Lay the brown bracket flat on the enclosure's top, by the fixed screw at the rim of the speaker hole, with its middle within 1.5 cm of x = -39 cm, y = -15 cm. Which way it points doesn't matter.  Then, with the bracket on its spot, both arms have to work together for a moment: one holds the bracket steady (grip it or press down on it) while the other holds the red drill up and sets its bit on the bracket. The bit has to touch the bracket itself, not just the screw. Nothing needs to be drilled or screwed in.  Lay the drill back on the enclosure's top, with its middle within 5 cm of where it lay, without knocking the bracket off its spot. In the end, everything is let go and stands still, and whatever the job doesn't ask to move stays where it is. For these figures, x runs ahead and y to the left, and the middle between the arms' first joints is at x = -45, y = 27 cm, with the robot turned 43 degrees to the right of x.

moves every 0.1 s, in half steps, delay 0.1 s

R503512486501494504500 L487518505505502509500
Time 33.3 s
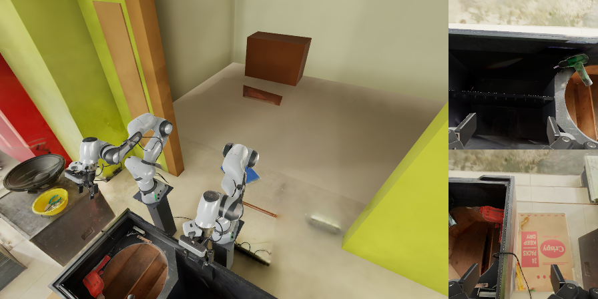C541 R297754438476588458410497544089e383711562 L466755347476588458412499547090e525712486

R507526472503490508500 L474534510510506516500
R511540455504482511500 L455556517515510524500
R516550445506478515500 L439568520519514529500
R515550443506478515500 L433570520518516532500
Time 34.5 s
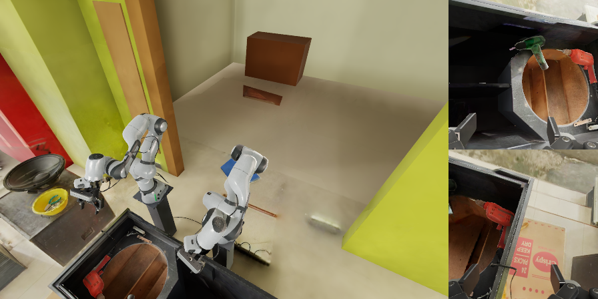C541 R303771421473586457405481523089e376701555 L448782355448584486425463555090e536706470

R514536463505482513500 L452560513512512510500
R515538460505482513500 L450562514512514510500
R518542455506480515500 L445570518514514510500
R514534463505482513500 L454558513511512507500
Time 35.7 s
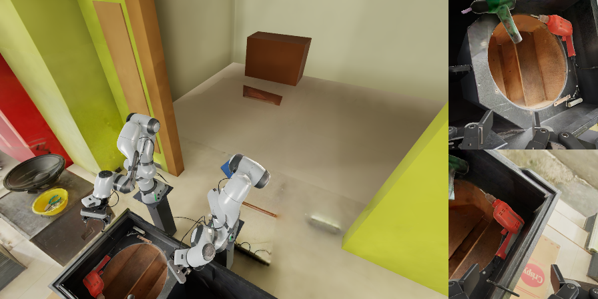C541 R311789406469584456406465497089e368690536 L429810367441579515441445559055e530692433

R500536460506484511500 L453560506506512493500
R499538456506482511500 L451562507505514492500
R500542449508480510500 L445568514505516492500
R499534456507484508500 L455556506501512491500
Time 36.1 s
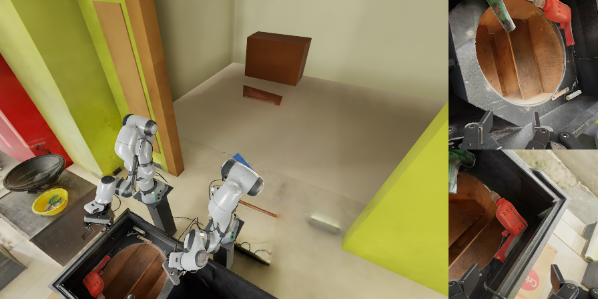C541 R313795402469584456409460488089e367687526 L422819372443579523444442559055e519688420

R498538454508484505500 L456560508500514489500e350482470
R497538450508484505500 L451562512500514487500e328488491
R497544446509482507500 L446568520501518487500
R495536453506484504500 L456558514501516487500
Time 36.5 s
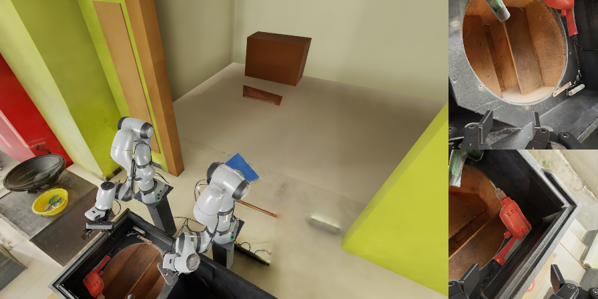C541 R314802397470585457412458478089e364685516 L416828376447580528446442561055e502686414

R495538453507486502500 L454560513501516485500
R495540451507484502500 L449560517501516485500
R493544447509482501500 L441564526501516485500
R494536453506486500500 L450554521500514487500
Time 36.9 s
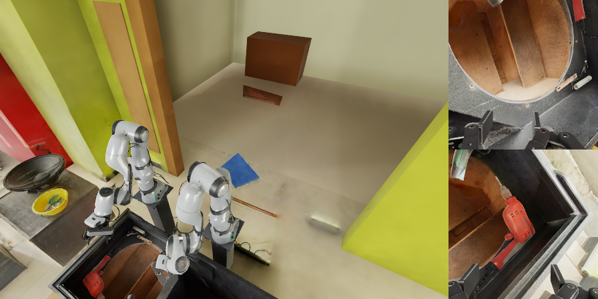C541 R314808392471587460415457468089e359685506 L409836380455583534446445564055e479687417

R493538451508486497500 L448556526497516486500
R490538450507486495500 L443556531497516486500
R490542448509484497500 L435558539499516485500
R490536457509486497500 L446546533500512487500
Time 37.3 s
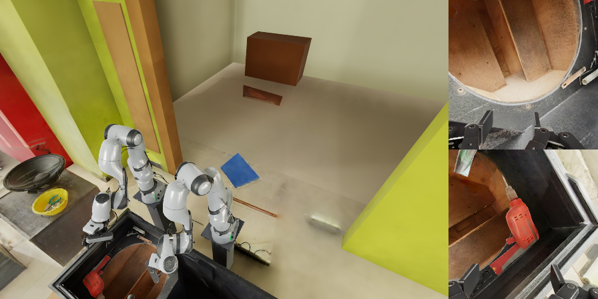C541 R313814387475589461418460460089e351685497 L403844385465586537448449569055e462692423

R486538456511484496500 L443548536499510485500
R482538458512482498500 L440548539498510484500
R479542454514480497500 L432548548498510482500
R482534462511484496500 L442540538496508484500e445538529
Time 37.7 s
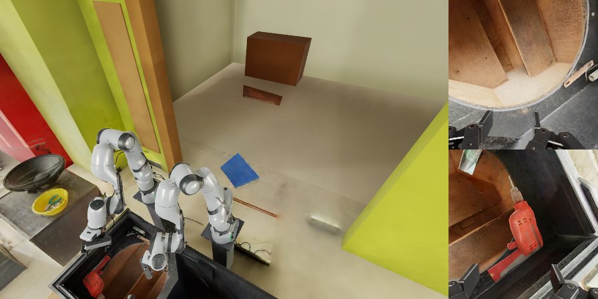C541 R312820382480591465420464452089e343687490 L395850392474589538449454573055e451698428

R479536461511484494500 L443540542496510482500e448540532
R479536461512484493500 L443540542492512479500
R479538459514484493500 L440540545489514476500
R484530463510486492500 L449532536491510480500
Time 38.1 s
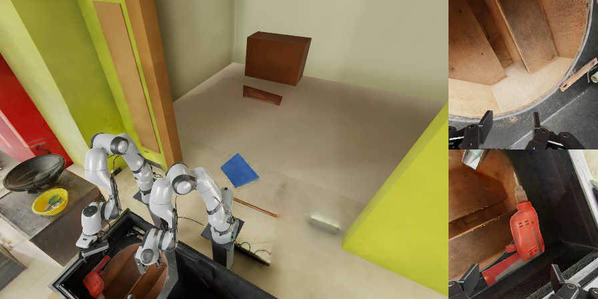C541 R309826378484594469424468444089e335690484 L387856399484591538449460576055e444703433

R484532461509486490500 L447532541488510479500
R482534462511486490500e451532460 L448532543487512477500
R479536461513484489500e447538460 L440532550484512474500
R482528464512486491500 L449524540488510479500
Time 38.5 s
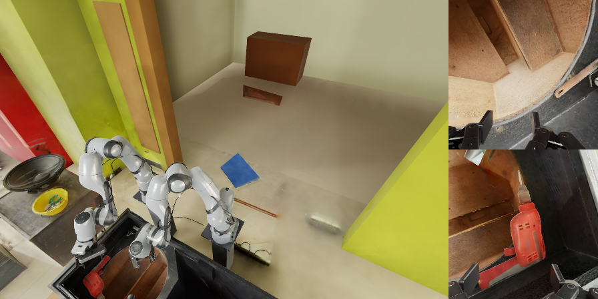C541 R307831374490596473427475437089e328694479 L379860407495594533450469581055e438709440

R482530462511486490500 L446524545486510480500e469544537
R480532463511486490500 L447522547485510476500e469548537
R477532461512486487500 L444520550485510476500
R481526466510488488500 L449514542488508479500
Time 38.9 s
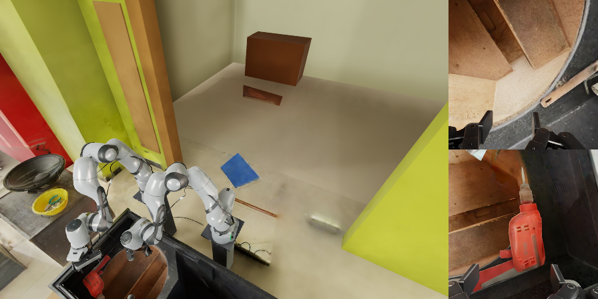C541 R303835371495598479430482431089e321699474 L372864415507596527452480585055e434715446

R484522468509488488500 L454514536487508481500
R487518471507490489500 L462512531487506481500
R490514474507490489500 L467508525487506483500
R494512477505492490500 L470504522488506485500
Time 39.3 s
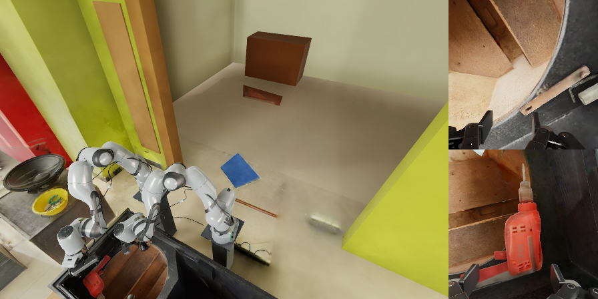C541 R300839367500599483433488426089e315704471 L365866422516596521453489588055e431720451

R494508479505492492500 L474502516489504487500
R496506482504494492500 L480500509490504489500
R498504484504494492500 L483500506490504491500
R499502485504494492500 L486498503490504491500
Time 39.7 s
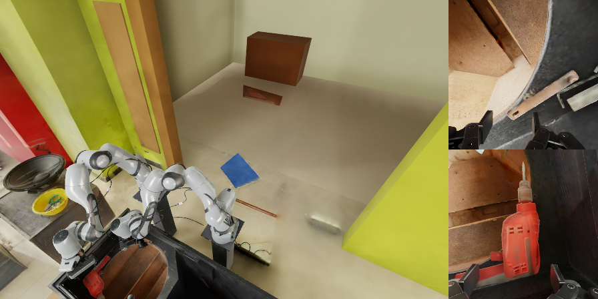C541 R299842365503599485435491424089e312707469 L361867426521596517455494589055e429724454

R500502487504496492500 L487496505490502491500
R498502488504496492500 L487496505492502490500
R500500489502496493500 L490496502493502492500
R501498491500496494500 L493496498493502494500
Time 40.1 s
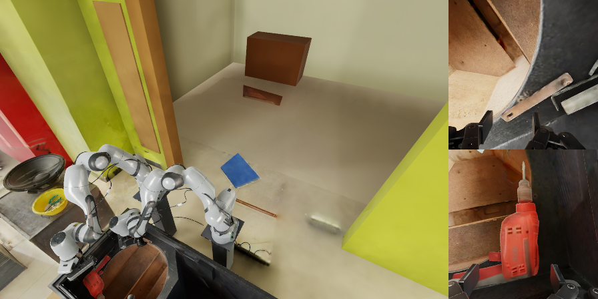C541 R298843364505599487436493423089e311709468 L359867428523596515455497589055e429727455

R504496492 L497496492493502494500
R504494494 L501494491493502494500
R504494494 L502492493494500496500
R504494494 L500492494496500495500
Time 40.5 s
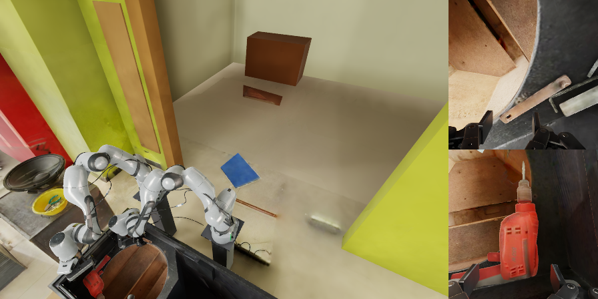C541 R298843364505599487437493423089e310710468 L358867428524596514456498590055e428728455

R502496495 L500492494496500495500
R501498497 L500492496496500495500
L500492494496500495500
L500494494494502496500
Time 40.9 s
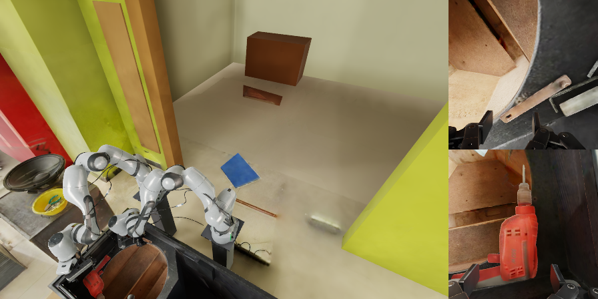C541 R298842363507599487437494422089e310710468 L358867428524596514456498590055e428728455

L500494494494502496500
L500494494494502496500
L500494494
L500494494
L500494496
L499496498
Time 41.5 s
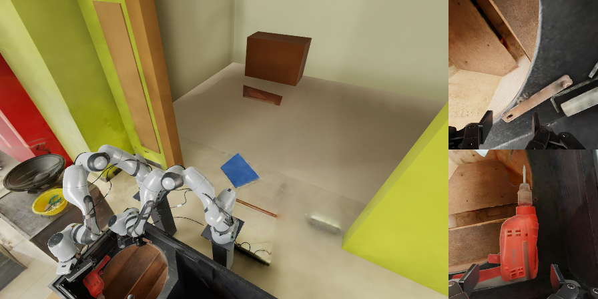C541 R298842363507599487437494422089e310710468 L358867428525596512456500590055e428728456

hold
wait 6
L501504504502500499500
L502510506503500497500
L503512508
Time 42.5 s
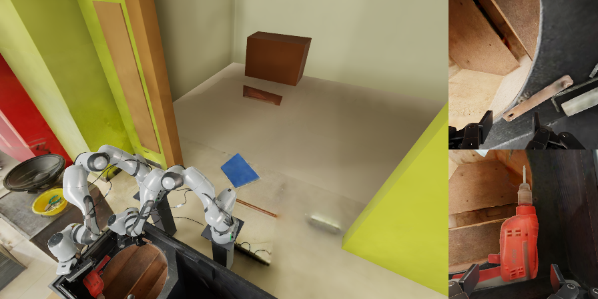C541 R298842363507599487437495422089e310710468 L359866428527596511457501590055e428729456

L502516510503498497500
L500518511505498496500
L499516513
L497518514505498496500
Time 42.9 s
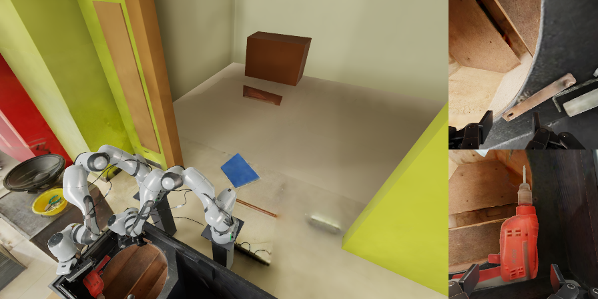C541 R298842363507599487437495422089e310710468 L360868428529595511457502590055e427730457

L495518517508498497500
L495518517508498497500
L495518517508498497500
L495518517508498497500
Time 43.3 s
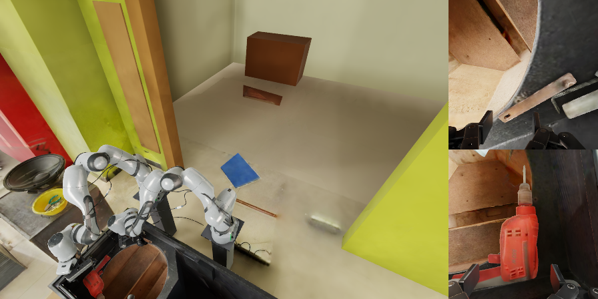C541 R298842363507599487437495422089e310710468 L360870430532594512457503590055e426732457

L495516515508498497500
L494516513506498500500
L493516511506498500500
L496516512507496502500
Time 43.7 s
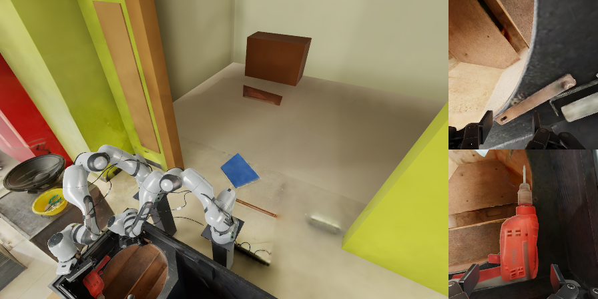C541 R298842363507599487437495422089e310710468 L360872431533593512457503590055e425734457

L496516512507496502500
L493516511507496502500
L491516512505496502500
L491518510505496502500
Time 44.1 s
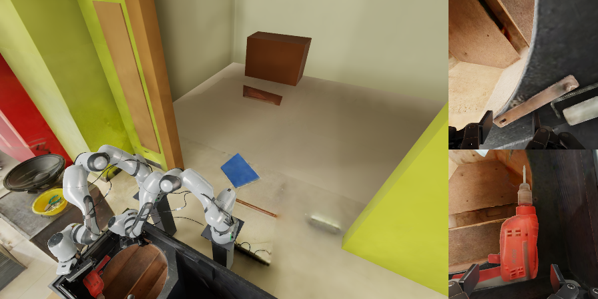C541 R298842363507599487437495422089e310710468 L361874431534593512457504590055e425735457

L491518510506496504500
L491518510506496504500
L491518510506496504500
L500500500500500500500
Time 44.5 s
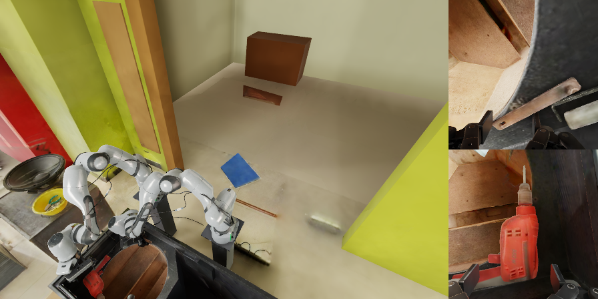C541 R298842363507599487437495422089e310710468 L361875431535593512458504590055e424736457

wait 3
L499506503
L499512503
L492512496498500507500
L484512491495502515500
L476514487491502522500
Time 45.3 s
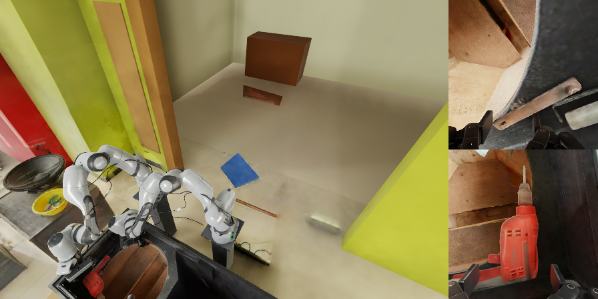C541 R298842363507599487437495422089e310710468 L361875431535593511458505590055e425736457

L471514485488504530500
L476514487488504530500
L500500500500500500500
L500500500500500500500
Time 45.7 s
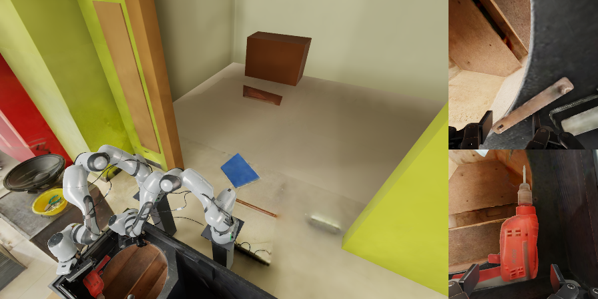C541 R298842363507599487437495422089e310710468 L357875429529595507459506591055e425736458

L507500502
hold
L499500496
L499500496
L499498496
L497496497501496502500
L496496500500498506500
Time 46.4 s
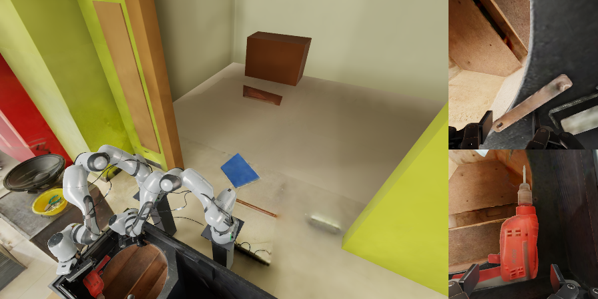C541 R298842363507599487437495422089e310710468 L358875430530595508459506591055e425736458

L492496501500502511500
L491498503500504517500
L489500504499506522500
L495502508501508525500
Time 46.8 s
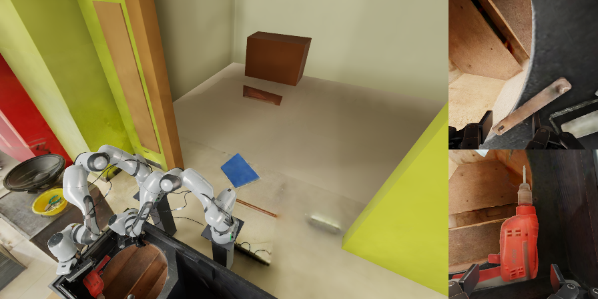C541 R298842363507599487437495422089e310710468 L356875428527596506459506591055e425736458

L501500515503508526500
L500500500500500500500
L500500500500500500500
L495502498
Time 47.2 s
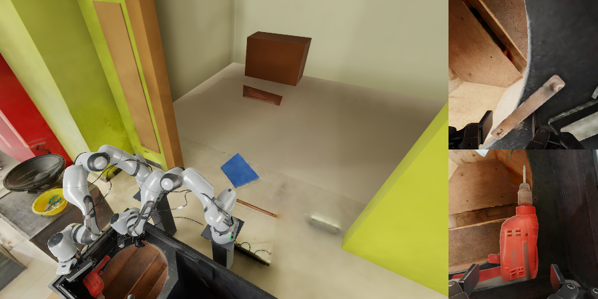C541 R298842363507599487437495422089e310710468 L354875428523597504461505592055e426735459

L495502498
L497502497
L497502497
L500496496
L505488492
L509484490500502506500
L511482490501504508500
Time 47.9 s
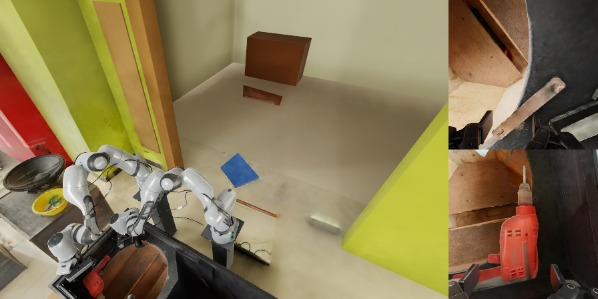C541 R298842363507599487437495422089e310710468 L354874427523597504461506592055e426735459

L514482493502506510500
L516480496502508512500
L517480500503508514500
L517480505504506516500
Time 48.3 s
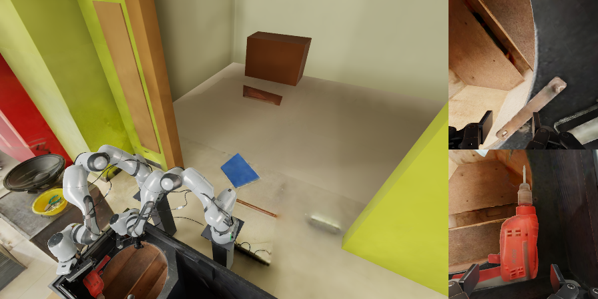C541 R298842363507599487437495422089e310710468 L353874425521598503462506592055e426734459

L514482510504506516500
L511486513506506515500
L509488518506506515500
L505492519508506516500
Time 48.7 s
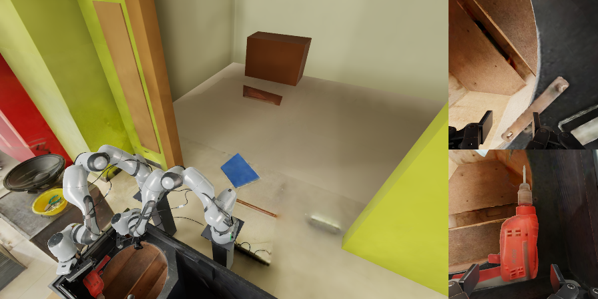C541 R298842363507599487437495422089e310710468 L353873423517599501465506593055e427732459

L505494524508504516500
L503494525508504516500
L503494526507504514500
L502494529507504512500
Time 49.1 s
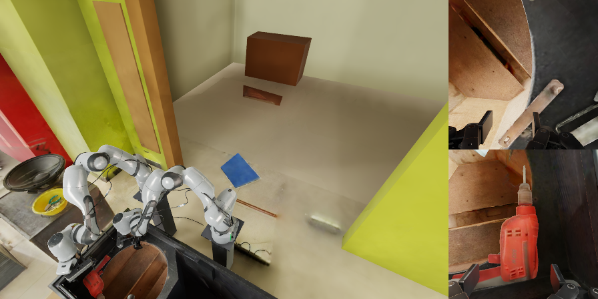C541 R298842363507599487437495422089e310710468 L352874424513599501467504594055e427732460

L503494531508502510500
L503494531508500510500
L502494529507500508500
L503494525507500508500
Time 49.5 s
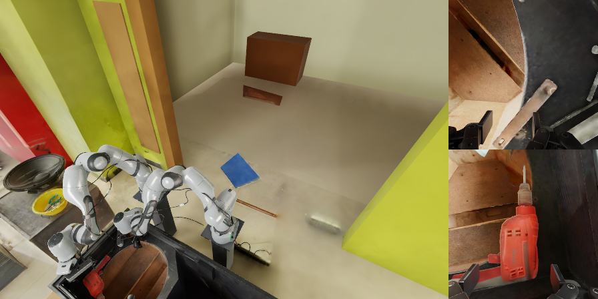C541 R298842363507599487437495422089e310710468 L351874426511599501468503595055e428732460

L503492520505500509500
L502492516505500509500
L504492516505500509500
L504492516505500509500
L504492516505500509500
L504492516505500509500
L504492516505500509500
L506492515505500509500
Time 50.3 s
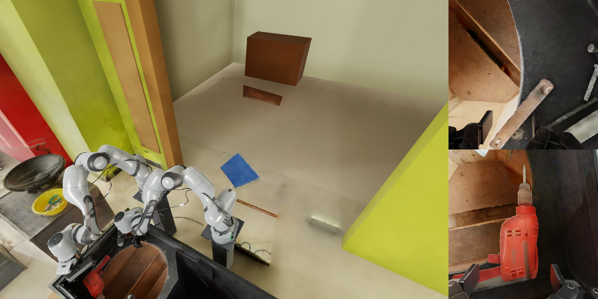C541 R298842363507599487437495422089e310710468 L350875427510599501468502595055e428732460

L509492514504500505500
L512490510
L509490507
L508490505
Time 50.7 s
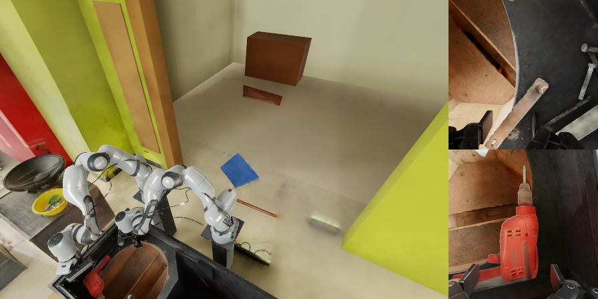C541 R298842363507599487437495422089e310710468 L350875428509600502468501595055e428731460

L510492503
L510492503
L510492503
L508492504
L508492504
L508492504
L506494504
L506496504
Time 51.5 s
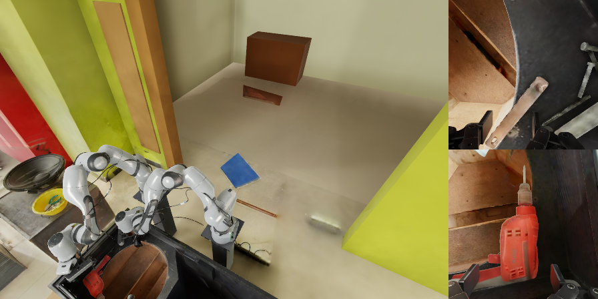C541 R298842363507599487437495422089e310710468 L351874428509600503468500595055e428731460

L506496504
L506496504
L505496502
L503496503
L504500505503500503500
L502504506
L502506506
L503508503
